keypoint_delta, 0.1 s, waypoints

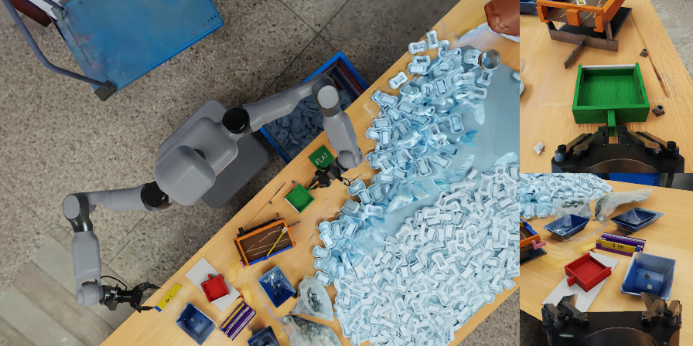R -437 1814 -612, 78 58 -24, -30 1 -95, 88. L 250 1992 -144, -50 71 -50, -70 1 72, 9. Camera 2011, 1 100 -4, 100 -1 0

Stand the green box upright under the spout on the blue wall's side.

L504483496506501494494501507
